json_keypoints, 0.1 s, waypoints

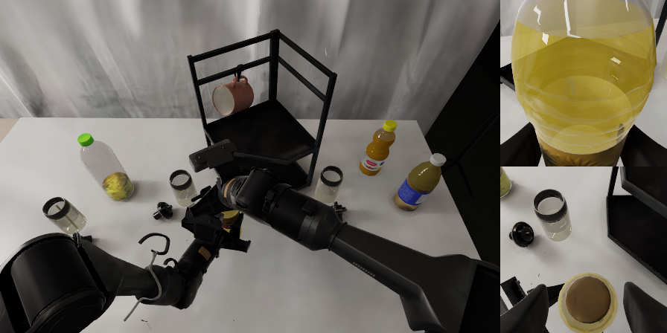R 327 86 220, 54 36 -77, 56 -83 0, 58. L 331 85 106, 88 -33 -33, -35 -94 1, 58. Camera 2 1 717, 62 5 -79, 5 -100 -3
{"right": {"points": [262.6, 43.5, 312.1, 305.2, 118.6, 220.1, 348.6, 53.7, 220.3]}, "left": {"points": [225.2, 125.2, 145.9, 317.5, 48.8, 106.4, 344.8, 121.5, 105.9]}}

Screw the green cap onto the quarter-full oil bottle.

{"right": {"points": [271.3, 32.5, 315.7, 297.8, 114.8, 223.6, 353.9, 59.1, 223.9]}, "left": {"points": [233.1, 144.8, 146.6, 318.3, 68.3, 106.1, 338.3, 99.6, 106.3]}}
